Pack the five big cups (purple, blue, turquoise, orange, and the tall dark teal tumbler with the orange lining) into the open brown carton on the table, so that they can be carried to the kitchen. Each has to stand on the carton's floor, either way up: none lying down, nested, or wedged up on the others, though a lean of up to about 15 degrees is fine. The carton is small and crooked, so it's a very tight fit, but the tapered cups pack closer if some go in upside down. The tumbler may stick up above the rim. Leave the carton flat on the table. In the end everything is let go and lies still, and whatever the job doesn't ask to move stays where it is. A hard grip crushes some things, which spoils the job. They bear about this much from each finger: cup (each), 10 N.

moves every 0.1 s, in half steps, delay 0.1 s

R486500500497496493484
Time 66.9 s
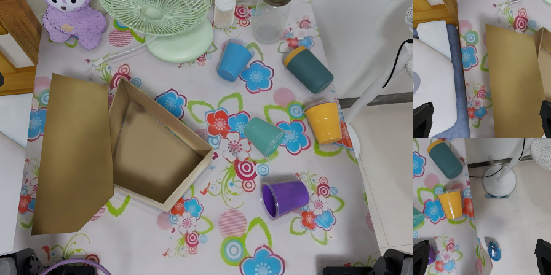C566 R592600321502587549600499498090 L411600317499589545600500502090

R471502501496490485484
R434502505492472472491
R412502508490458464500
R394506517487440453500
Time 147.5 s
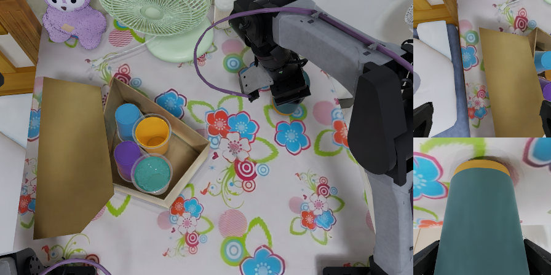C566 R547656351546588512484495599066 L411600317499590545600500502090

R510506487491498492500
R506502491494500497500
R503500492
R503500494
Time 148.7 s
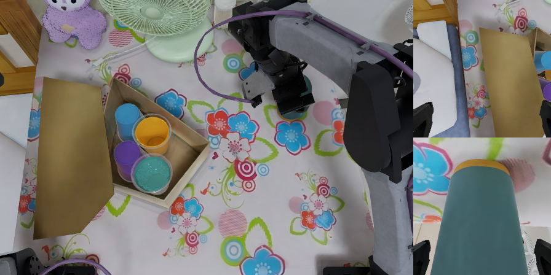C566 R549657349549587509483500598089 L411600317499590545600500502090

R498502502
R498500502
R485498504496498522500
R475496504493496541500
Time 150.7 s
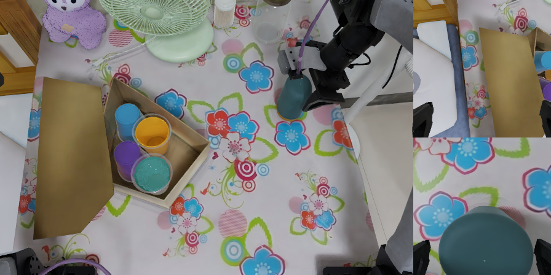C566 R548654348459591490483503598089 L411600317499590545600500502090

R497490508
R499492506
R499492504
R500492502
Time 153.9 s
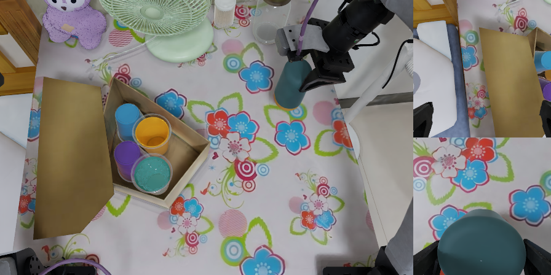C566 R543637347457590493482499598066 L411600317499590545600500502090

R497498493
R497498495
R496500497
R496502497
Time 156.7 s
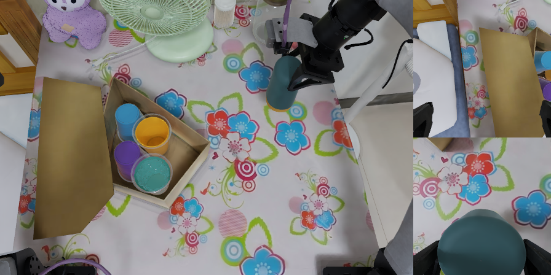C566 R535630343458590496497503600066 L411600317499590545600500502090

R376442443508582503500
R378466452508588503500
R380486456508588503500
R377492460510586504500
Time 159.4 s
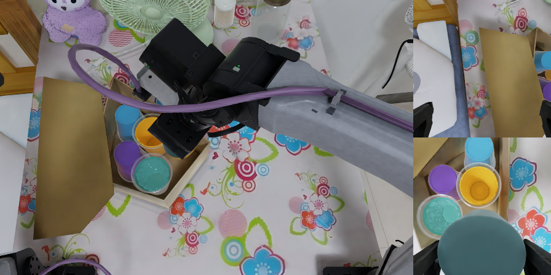C566 R487629315465590525557499582066 L411600317499590545600500502090

R498540500501498506500
R498542498501498506500
R500544498
R500542498
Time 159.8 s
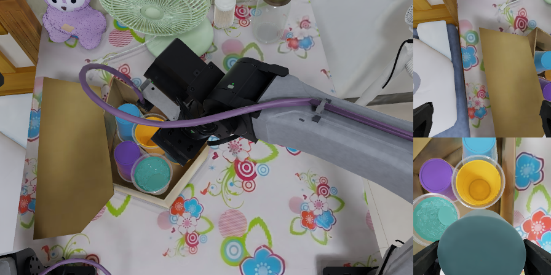C566 R487637315464590526557499582066 L411600317499590545600500502090

R500538498
R501534496499498504500
R503530496
R503528496
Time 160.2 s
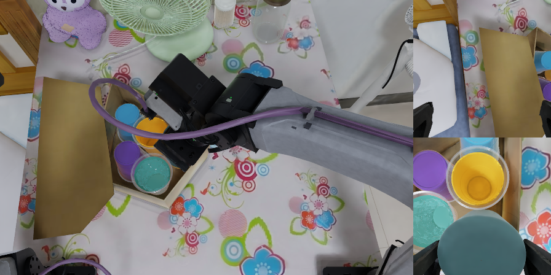C566 R487642315463589526557499582066 L411600317499590545600500502090

R503530494
R505532495
R507534493496498497500
R510538491494498497500
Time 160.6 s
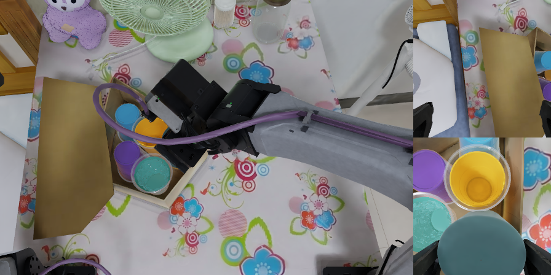C566 R486644315462589527557499582066 L411600317499590545600500502090

R510534491494498497500
R510532491495498495500
R508528491495498495500
R507526493494498497500
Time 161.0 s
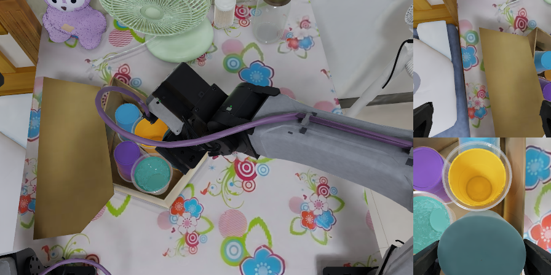C566 R487646315462588527557499582066 L411600317499590545600500502090

R509526493494498497500
R509526493495498495500
R510524491495498495500
R505518495
R505510497
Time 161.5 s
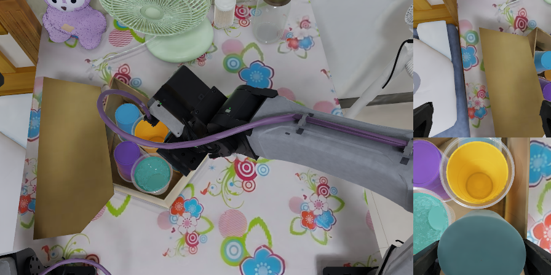C566 R487648315463589526557500582066 L411600317499590545600500502090

R502504498
hold
hold
hold
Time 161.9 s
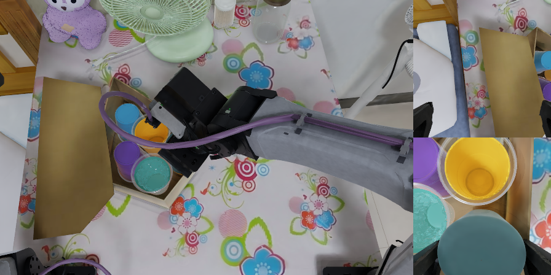C566 R488649314464590525557501582066 L411600317499590545600500502090

hold
R498498500500500500509
R498498500500500500509
R500498500500500500506
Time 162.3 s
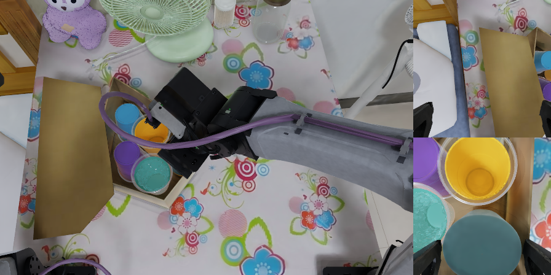C566 R488649314463590525557500582072 L411600317499590545600500502090

hold
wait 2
R496486501498500498500
R494476501497500495500
R487462506
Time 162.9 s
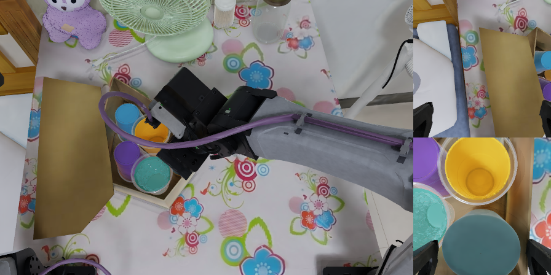C566 R487649315464590525557500582075 L411600317499590545600500502090

R485456508
R500440498
R516426486497502495500
R548420467
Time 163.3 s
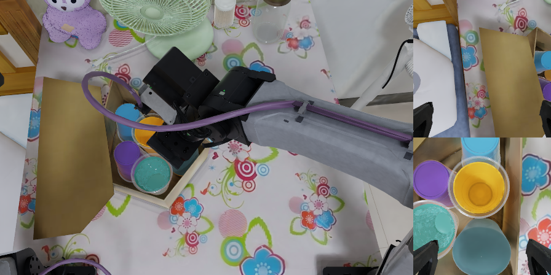C566 R484640317463589525557500582075 L411600317499590545600500502090

R571412453498502500500
R568420454
R557440463
R536478476
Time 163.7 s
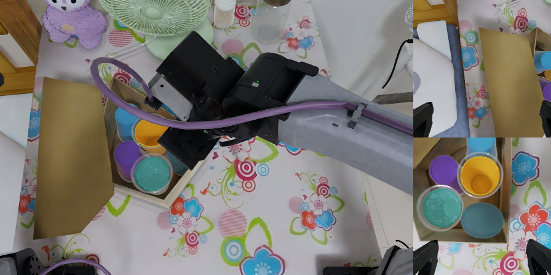C566 R491627312461589526557501582075 L411600317499590545600500502090

R525504484495502493500
R518508487495502493500
R514500490
R511500492
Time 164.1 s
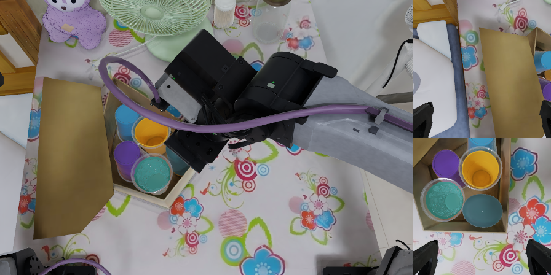C566 R493626310463589525557501582075 L411600317499590545600500502090

R511498494
R509498495
R509496497
R507496497
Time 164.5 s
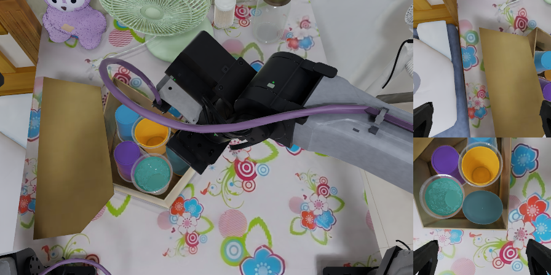C566 R494627310464590524557501582075 L411600317499590545600500502090

R504494499
R500494500
R500496502
hold
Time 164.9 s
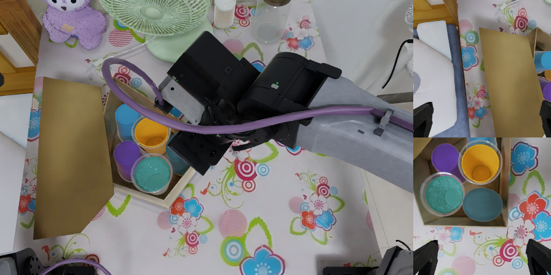C566 R495626309464590524557501582075 L411600317499590545600500502090

hold
hold
hold
hold
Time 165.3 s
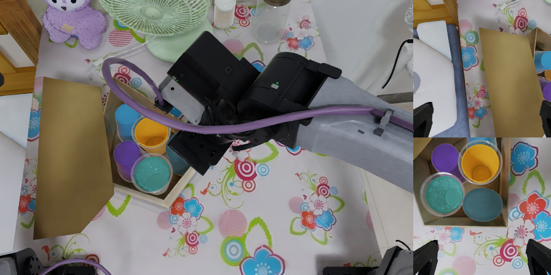C566 R495626309464590524557501582075 L411600317499590545600500502090

hold
hold
hold
hold
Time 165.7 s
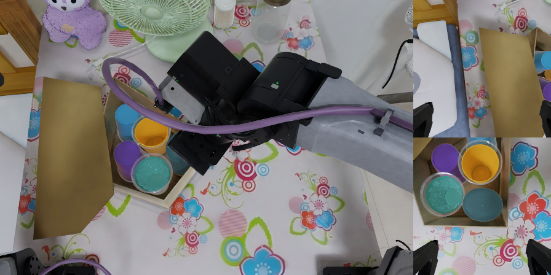C566 R495626309464590524557501582075 L411600317499590545600500502090

hold
hold
hold
hold
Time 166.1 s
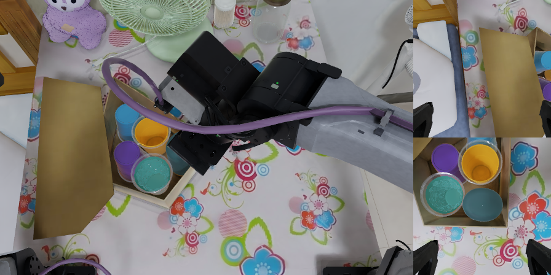C566 R495626309464590524557501582075 L411600317499590545600500502090

done
